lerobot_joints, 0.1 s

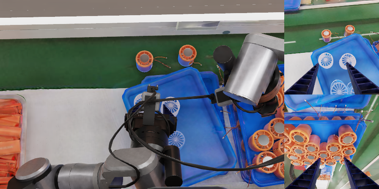R joints -108 -67 96 -108 -90 90 -124, 380 -291 262, 4 -34 -94, 99 13 0, 57. L joints -42 19 -59 -125 -7 106 22, 375 -1 189, 74 -6 -67, -9 -100 0, 67. Camera 141 29 1126, 28 -1 -96, -2 -100 0
{"right_j1.pos": -107.5, "right_j2.pos": -67.3, "right_j3.pos": 95.6, "right_j4.pos": -107.5, "right_j5.pos": -90.0, "right_j6.pos": 89.9, "right_j7.pos": -123.8, "right_grip.pos": 55, "left_j1.pos": -42.4, "left_j2.pos": 18.7, "left_j3.pos": -59.0, "left_j4.pos": -125.0, "left_j5.pos": -6.6, "left_j6.pos": 106.2, "left_j7.pos": 22.2, "left_grip.pos": 65}

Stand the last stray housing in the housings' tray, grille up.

{"done": true}
